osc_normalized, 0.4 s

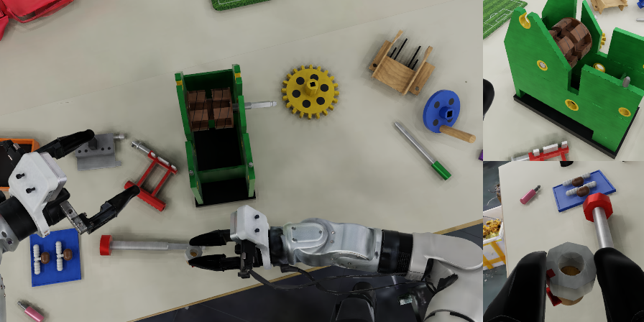R 220 79 86, 20 97 -14, 92 -24 -32, 25. L 341 151 229, 39 -86 -32, -91 -41 0, 81. Camera 149 32 835, 24 -7 -97, -27 -96 0

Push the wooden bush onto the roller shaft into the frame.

[-0.027, -0.297, 0.067, 0.085, 0.105, -0.092, 1.00, 0.000, 0.000, 0.000, 0.000, 0.000, 0.000, -1.00]
